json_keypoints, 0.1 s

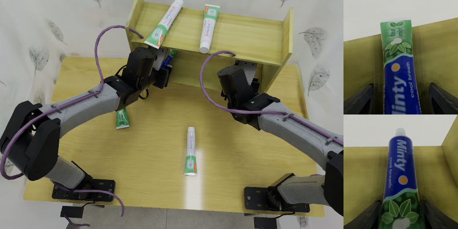R 354 -185 188, 81 -20 -55, -20 -98 5, 42. L 392 71 193, 76 -35 -54, -42 -91 0, 56. Camera -102 2 893, 41 4 -91, 5 -100 -2
{"right": {"points": [256.1, -161.1, 253.6, 360.1, -154.6, 186.6, 347.6, -214.9, 189.6]}, "left": {"points": [300.3, 113.6, 258.2, 375.8, 36.8, 193.3, 407.6, 105.4, 193.2]}}

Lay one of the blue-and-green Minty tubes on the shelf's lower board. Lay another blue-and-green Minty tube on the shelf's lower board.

{"right": {"points": [260.9, -156.2, 249.1, 366.9, -130.2, 183.6, 353.6, -214.2, 183.9]}, "left": {"points": [300.8, 112.2, 252.0, 375.4, 34.2, 187.1, 408.2, 103.3, 186.8]}}
